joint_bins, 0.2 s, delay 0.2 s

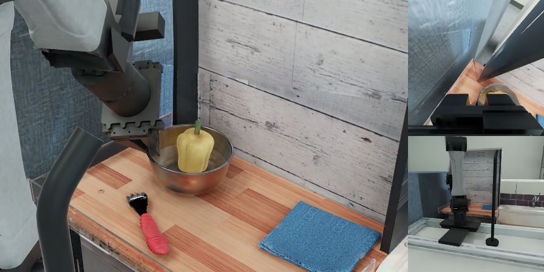R joints 31 94 45 1 9 -7, 336 164 36, 65 21 -74, 49 -85 20, 5. Camera -150 -364 487, 64 57 -51, 67 -75 0

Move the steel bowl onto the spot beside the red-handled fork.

128 128 128 128 128 128 0
